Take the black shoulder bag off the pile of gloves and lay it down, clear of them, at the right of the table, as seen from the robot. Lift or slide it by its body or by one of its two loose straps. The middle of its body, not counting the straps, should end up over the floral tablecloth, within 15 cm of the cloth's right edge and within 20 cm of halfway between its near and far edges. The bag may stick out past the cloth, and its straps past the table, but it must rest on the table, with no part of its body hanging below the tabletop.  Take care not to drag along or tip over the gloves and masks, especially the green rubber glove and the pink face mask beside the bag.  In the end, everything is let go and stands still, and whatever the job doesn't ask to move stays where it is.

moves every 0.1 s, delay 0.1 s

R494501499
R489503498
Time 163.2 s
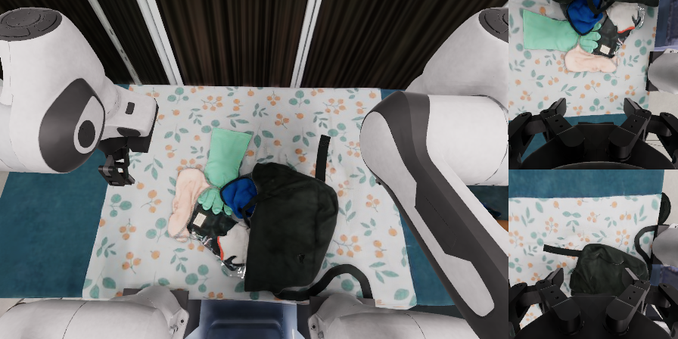C569 R563635308500600499496499400085e559552189 L438641308498600494494494400085e434552195

R472508495500501500500
R456512492500502500500
R437521487500504501500
R425528484501504501500
R420534482502505501500
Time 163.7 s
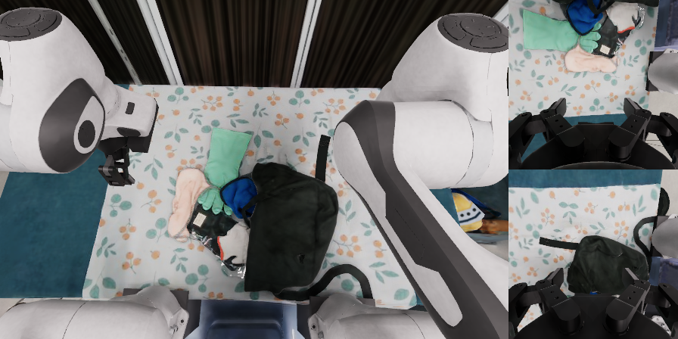C569 R551638306500600498495498400085e558552189 L438641308498600494494494400085e434552195

R420538482502505500500
R422543482502506500500
R424546484501506501500
R426552486501506501500
R428556487500506502500
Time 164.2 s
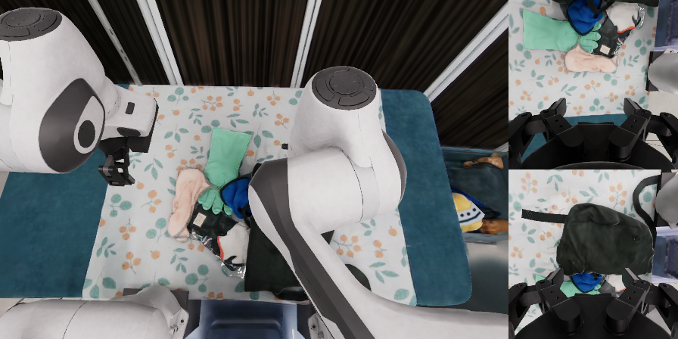C569 R522650299501600500491500400085e558551191 L438641308498600494494494400085e434552195

R431562488499506502500
R433567488499506502500
R441572489498506502500
R447575490498506502500
R460570492497505502500
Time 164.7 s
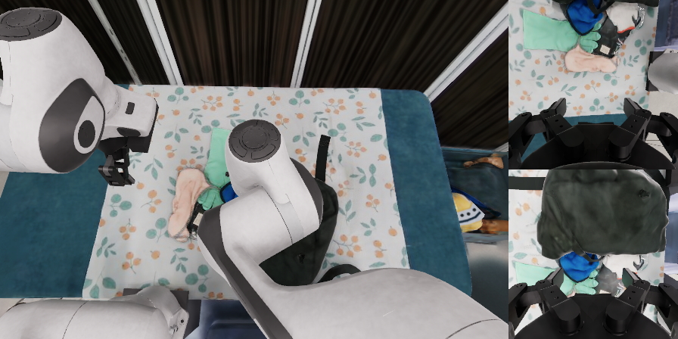C569 R499670295501600502486502401085e552547208 L438641308498600494494494400085e434552195

R472564496497504502500
R483549500498504502500
R489536503498504502500
R492522504499503502500
R493512504
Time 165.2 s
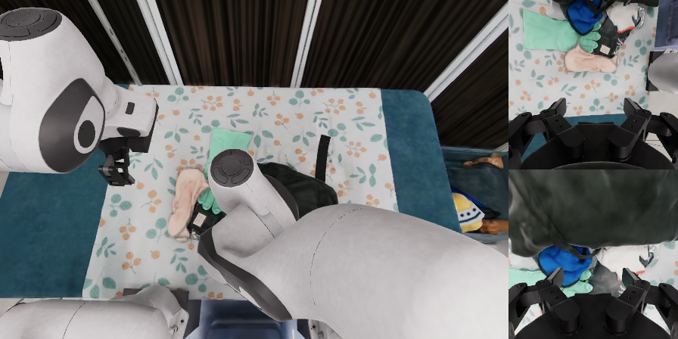C569 R491689292500600500482500402085e546545229 L438641308498600494494494400085e434552195

R494506503
R495503502
R495502502
R496503501
R497503501
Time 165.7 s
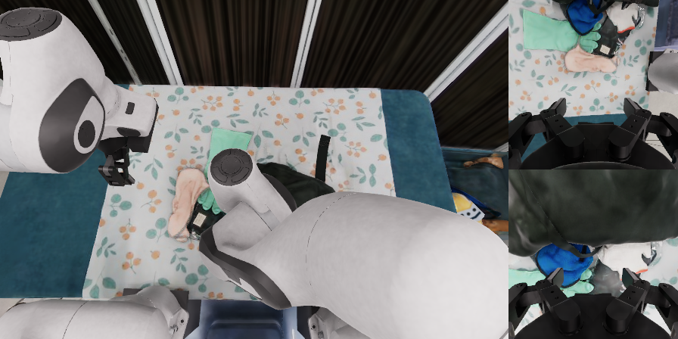C569 R490690293499600500481500402085e545546233 L438641308498600494494494400085e434552195

R499503501
R500502501
R500501500
hold
hold
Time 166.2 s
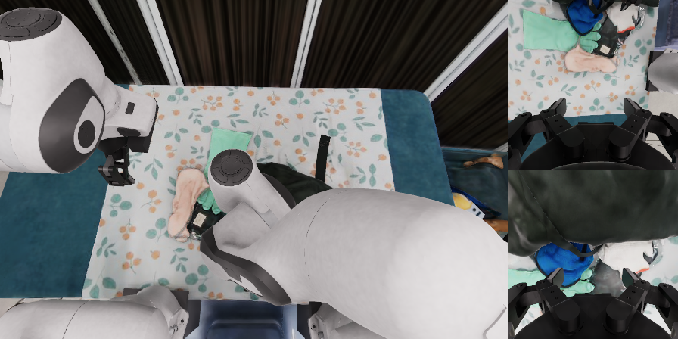C569 R490691293499600500481500402085e545546235 L438641308498600494494494400085e434552195

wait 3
R499503500
R499507499
R497518498
R497529497
R498535496
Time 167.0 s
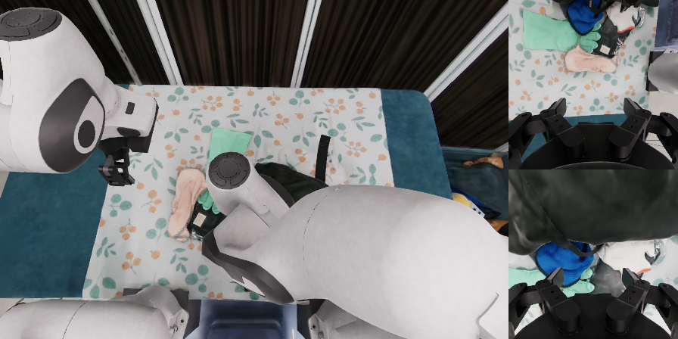C569 R489693293499600502481502402085e545547237 L438641308498600494494494400085e434552195

R499539496497502501500
R504534497497502501500
R508529498497502501500
R513519498
R517511498
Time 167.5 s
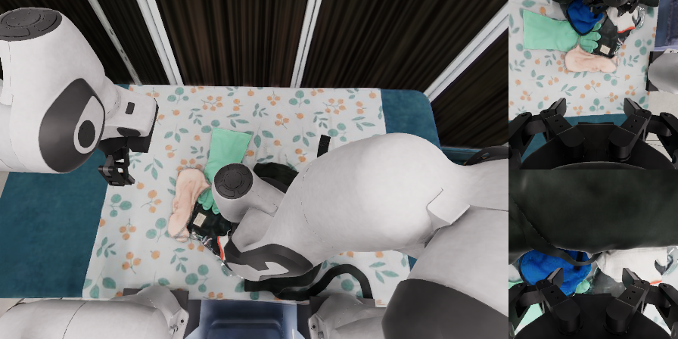C569 R491704292499600500480500402085e545550252 L438641308498600494494494400085e434552195

R521504497
R525501496
R533500496
R541498497
R553496496501498499500
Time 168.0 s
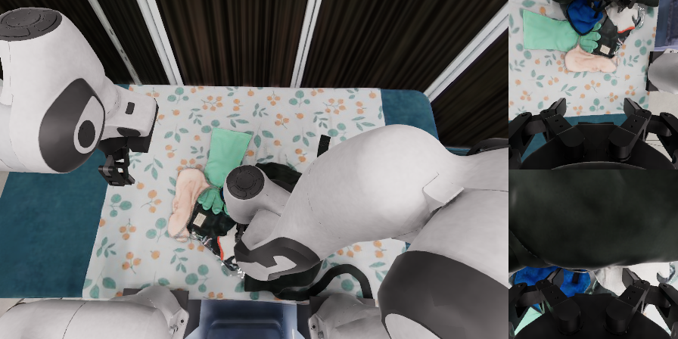C569 R496707291498600498479498402085e546551254 L438641308498600494494494400085e434552195

R562495495501497498500
R570495493501494498500
R573494493501492498500
R573494495501491498500
R573494497501490498500
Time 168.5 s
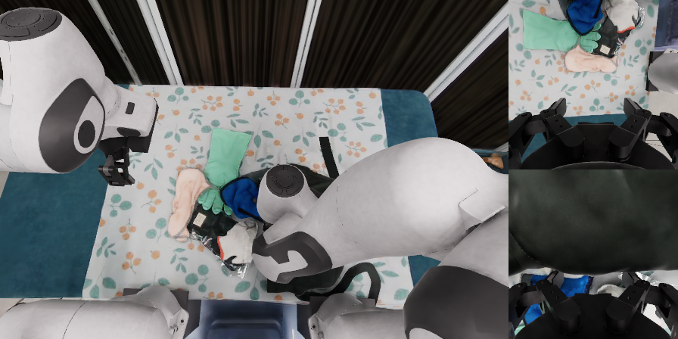C569 R514708290497600496482496402085e550549249 L438641308498600494494494400085e434552195

R572494501502490498500
R571494504502489498500
R571494506502490498500
R571495507502490499500
R569496508501490499500
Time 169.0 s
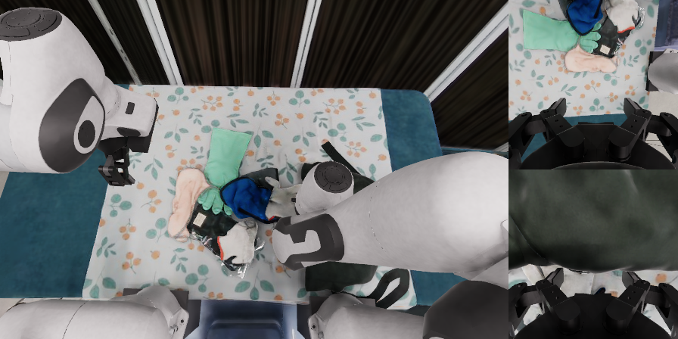C569 R537707292498600496493496400085e553547244 L438641308498600494494494400085e434552195

R568496507501490499500
R561496506501491499500
R555496505501491499500
R541496504501493500500
R530497504501494500500
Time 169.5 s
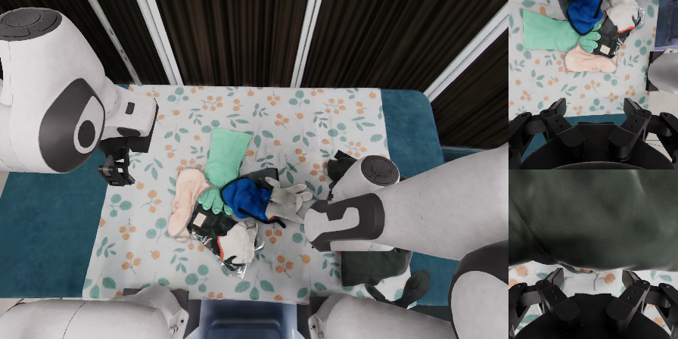C569 R558707295499600496501496400085e559547245 L438641308498600494494494400085e434552195

R518497502501495500500
R510497501500496500500
R506498500500497500500
R506498500
R506498500
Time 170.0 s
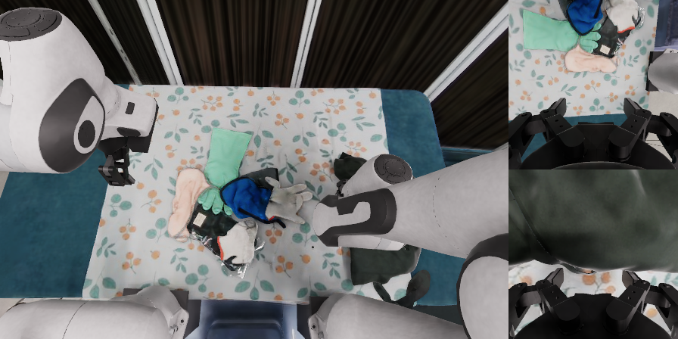C569 R563706296499600497504497400085e561547244 L438641308498600494494494400085e434552195

R506498500
R505498500
R504498499
R502498499
hold
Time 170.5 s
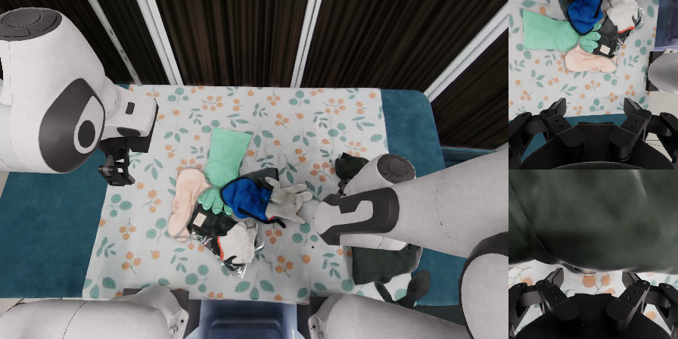C569 R564706296499600497506497400085e561547244 L438641308498600494494494400085e434552195

R499498499
R499498499
R499499499
R498499498
R498500498
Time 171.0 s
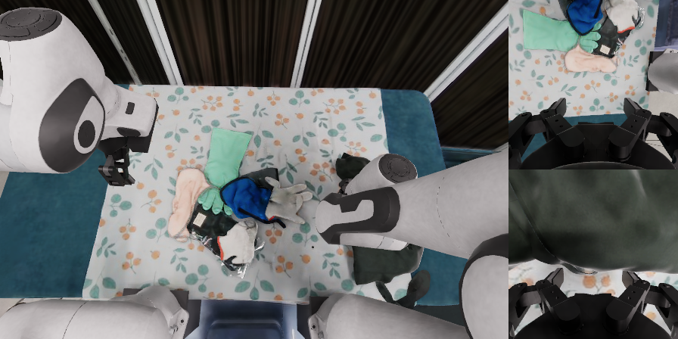C569 R565706296499600497506497400085e561547244 L438641308498600494494494400085e434552195

R498500498
R498500499
R498500499
R499501499
hold
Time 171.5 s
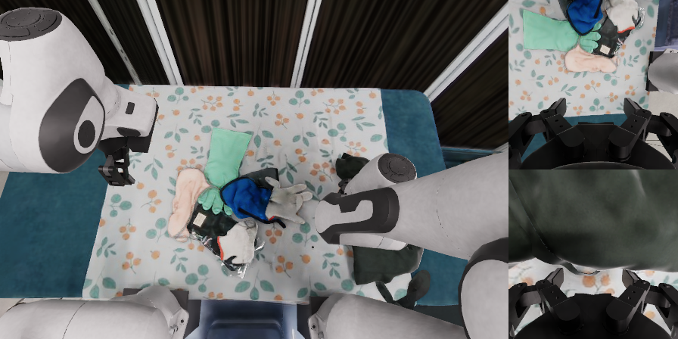C569 R564706296499600497506497400085e560546243 L438641308498600494494494400085e434552195

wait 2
R495500499
R491500499
R483492498
R475484498
R475464499
R480446500
R489427501502498498500
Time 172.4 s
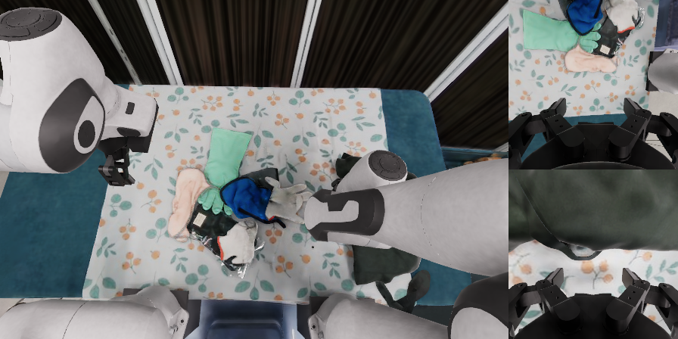C569 R558702295497600494504495400085e556546236 L438641308498600494494494400085e434552195

R496415502503498498500
R501417502504498498500
R504423501505499499500
R504443500504500499500
R504460499
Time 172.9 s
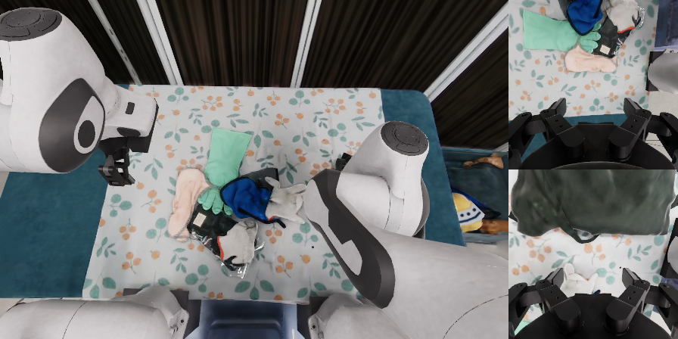C569 R555676296499600495505495400085e548548201 L438641308498600494494494400085e434552195

R504478499
R504490500
R504496501
R503499501
R503499502
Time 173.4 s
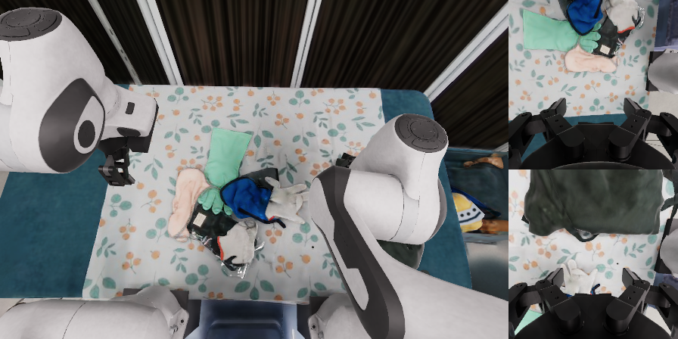C569 R555669295499600497505497400085e546553190 L438641308498600494494494400085e434552195

R503499502
R503499502
R503499502
R502500502
hold
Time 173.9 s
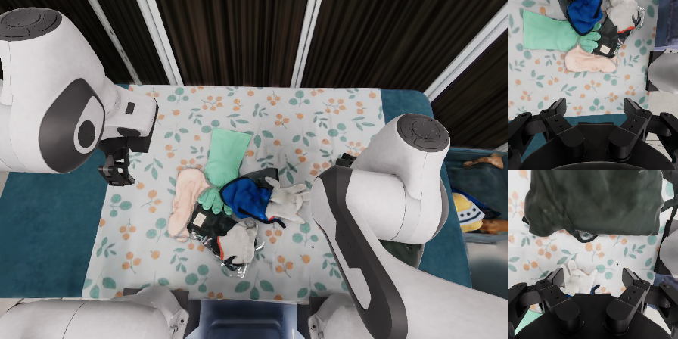C569 R555668295499600497505498400085e546553190 L438641308498600494494494400085e434552195

hold
hold
hold
hold
hold
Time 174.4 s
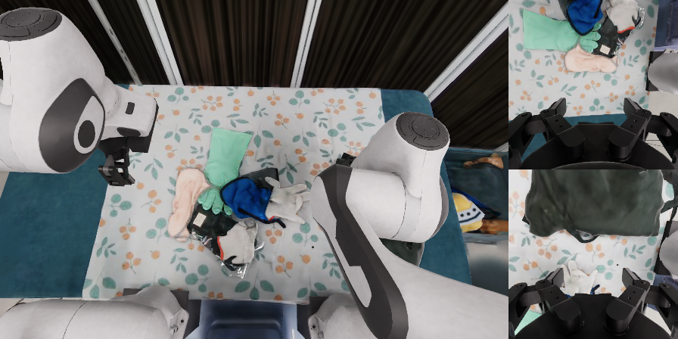C569 R555668296499600497506497400085e546553191 L438641308498600494494494400085e434552195

hold
hold
hold
hold
hold
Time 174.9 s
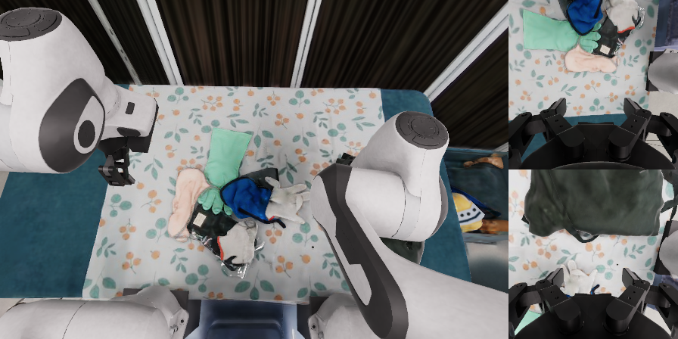C569 R555669296499600497506497400085e547552191 L438641308498600494494494400085e434552195

hold
hold
hold
hold
hold
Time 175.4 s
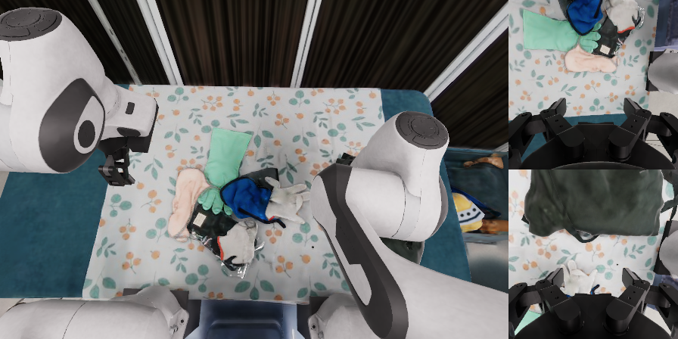C569 R555669296499600497506497400085e547552191 L438641308498600494494494400085e434552195

hold
hold
hold
hold
hold
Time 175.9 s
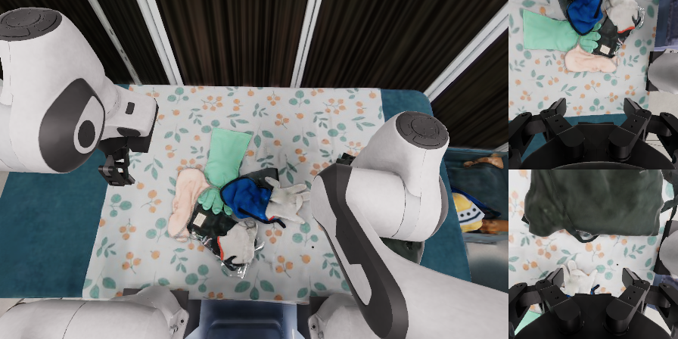C569 R555669296499600497506497400085e546552191 L438641308498600494494494400085e434552195

done
